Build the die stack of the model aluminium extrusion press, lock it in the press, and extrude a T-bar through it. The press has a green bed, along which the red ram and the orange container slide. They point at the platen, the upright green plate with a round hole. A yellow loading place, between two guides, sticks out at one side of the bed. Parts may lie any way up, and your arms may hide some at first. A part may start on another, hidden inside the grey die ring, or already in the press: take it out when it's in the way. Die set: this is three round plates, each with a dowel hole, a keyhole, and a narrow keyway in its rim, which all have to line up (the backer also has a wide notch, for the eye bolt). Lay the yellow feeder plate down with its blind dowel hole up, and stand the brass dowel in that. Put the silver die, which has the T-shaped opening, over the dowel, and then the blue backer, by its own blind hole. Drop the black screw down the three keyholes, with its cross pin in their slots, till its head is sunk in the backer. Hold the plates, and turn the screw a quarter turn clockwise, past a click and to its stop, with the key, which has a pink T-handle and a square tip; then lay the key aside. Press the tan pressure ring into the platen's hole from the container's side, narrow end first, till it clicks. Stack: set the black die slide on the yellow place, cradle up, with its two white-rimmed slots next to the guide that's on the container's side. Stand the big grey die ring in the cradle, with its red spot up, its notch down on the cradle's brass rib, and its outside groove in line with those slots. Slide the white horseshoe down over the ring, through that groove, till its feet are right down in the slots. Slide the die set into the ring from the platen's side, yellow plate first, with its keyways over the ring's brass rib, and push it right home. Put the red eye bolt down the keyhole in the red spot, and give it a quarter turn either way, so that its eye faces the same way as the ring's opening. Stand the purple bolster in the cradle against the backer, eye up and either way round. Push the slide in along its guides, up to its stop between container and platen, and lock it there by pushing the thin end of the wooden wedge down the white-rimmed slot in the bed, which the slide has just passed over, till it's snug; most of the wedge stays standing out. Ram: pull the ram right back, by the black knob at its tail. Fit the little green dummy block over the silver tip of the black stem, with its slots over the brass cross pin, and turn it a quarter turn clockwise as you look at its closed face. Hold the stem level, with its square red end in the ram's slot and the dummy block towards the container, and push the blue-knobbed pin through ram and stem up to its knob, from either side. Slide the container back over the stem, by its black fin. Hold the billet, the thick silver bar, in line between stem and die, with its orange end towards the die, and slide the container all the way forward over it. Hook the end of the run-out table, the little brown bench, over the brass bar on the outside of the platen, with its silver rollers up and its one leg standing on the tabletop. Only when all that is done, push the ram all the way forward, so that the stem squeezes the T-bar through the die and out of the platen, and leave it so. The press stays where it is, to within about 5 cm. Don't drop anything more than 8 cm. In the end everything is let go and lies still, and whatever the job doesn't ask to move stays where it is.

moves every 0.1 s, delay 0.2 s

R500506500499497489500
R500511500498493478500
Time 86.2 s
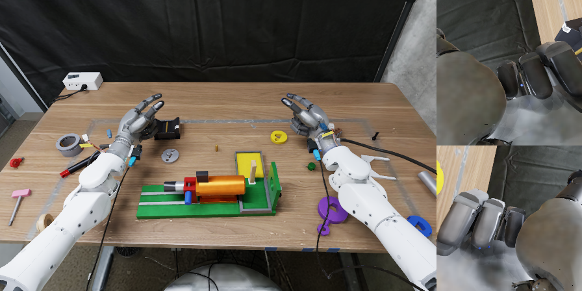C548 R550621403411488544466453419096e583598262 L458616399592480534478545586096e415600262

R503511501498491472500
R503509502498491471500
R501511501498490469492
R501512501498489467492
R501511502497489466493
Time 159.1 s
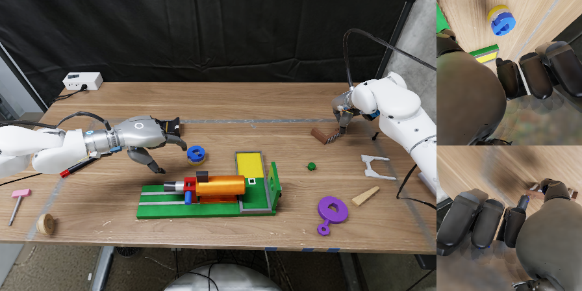C548 R604645398541590486472497404027e594581280 L464635362528594519565467569072e384567272

R530498505500505497500
R528498504500505497500
R518498503500503498500
R514498503500502499500
R513499503500502499500
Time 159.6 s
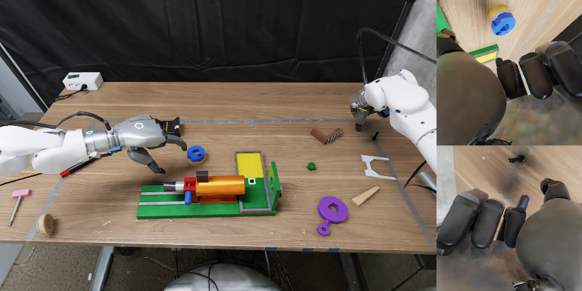C548 R617645400544588482464499407027e594578284 L464635362528594519565467569072e384567272

R513499502500502498500
R509499502
R507499502500502499500
R507499502
R506499502
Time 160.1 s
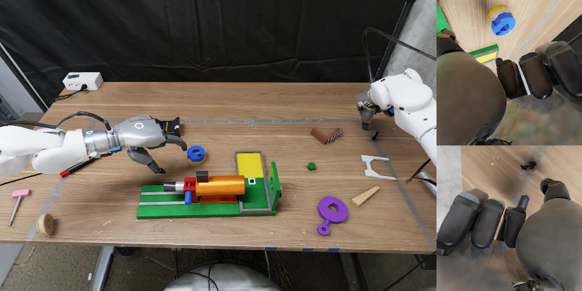C548 R623645401545587481462500408027e593576286 L464635362528594519565467569072e384567272

R507500502501501500500
R505500501
R503500500
hold
hold
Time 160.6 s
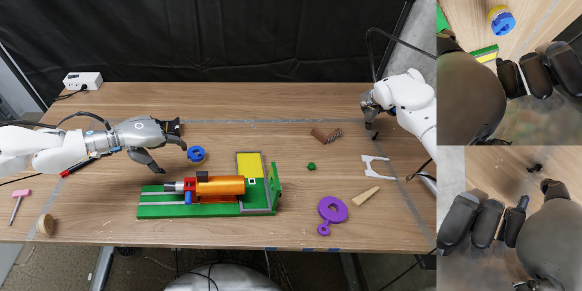C548 R625645401546587481460500408027e593575287 L464635362528594519565467569072e384567272

hold
R507507498
R511512497500499499500
R511514495
R510513495
R510511496
R508509496499499500500
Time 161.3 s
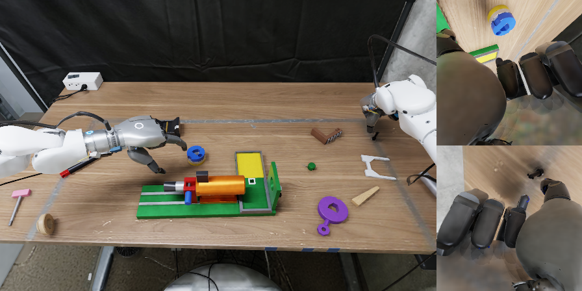C548 R628648401546587482461501408027e593575287 L464635362528594519565467569072e384567272

R505506498
R504503499
R505503499
R505504499
R505506498
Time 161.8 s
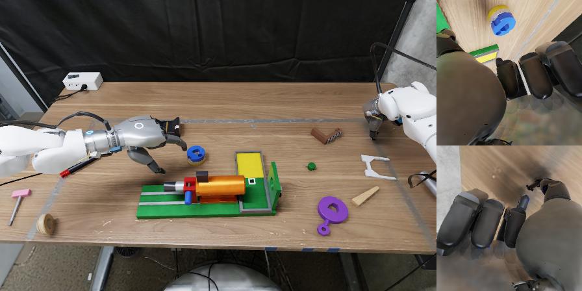C548 R631652400546587481462500408027e593575287 L464635362528594519565467569072e384567272

R503505498
R501502499500500500475
R499501500500500500475
hold
hold
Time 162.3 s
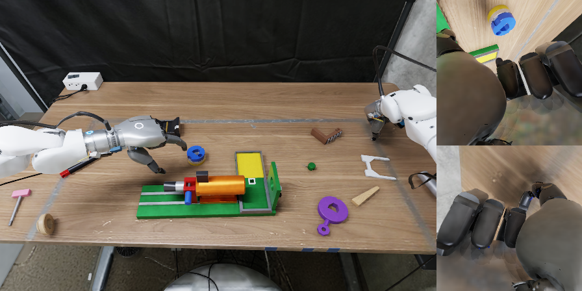C548 R633654399546587481461501408004e593574287 L464635362528594519565467569072e384567272

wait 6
R500493500 L504493502497495491500
R500485500 L508487503494491481500
R495477499502499502499 L508489503492488477493
R493472498503498503499 L509490501490487476493
R480477493505496507499 L511489501487486475490
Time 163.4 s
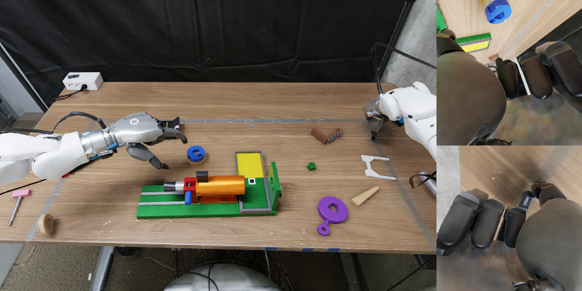C548 R631651399545587481462500408003e594575285 L466630363543589517552460576071e385569270

R469481489507494510499 L512488501484486474493
R463484485508493511499 L513488500482487475491
R462485484508493512499 L515486499481488475494
R458484483509493513499 L516485499479489475492
R455482483509493514499 L516486498477491476494
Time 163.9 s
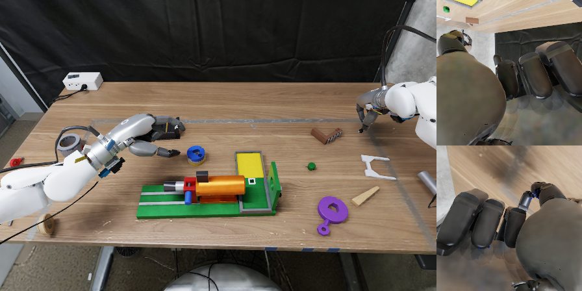C548 R615641396531595495470504405003e601580272 L471621366575565512512469594054e386576264

R451482482509492515499 L516485498476493477491
R450481482510491515499e507509467 L516483499475493478493
R447481482510491515499e504509469 L514483500475495480491
R449483482510492515499 L514483499475497481494
R448482483510492516499 L513483500476498482493
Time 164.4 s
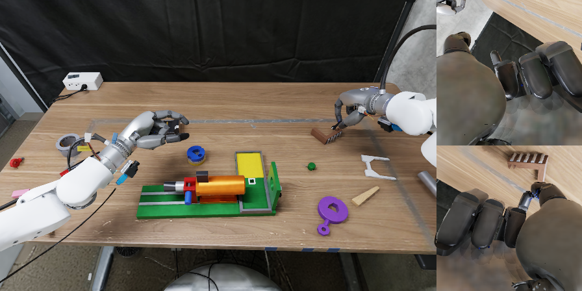C548 R588631390503599515481515403003e604587257 L477612368595531506490513599036e386578258

R445483482509491516499 L513483500478499483495
R445482483510491516499 L511484501479500485500
R445481484510492516499 L510484501480501486500
R444482483509492516499 L509483502483501487500
R443481484510491517499 L508484503484501488500
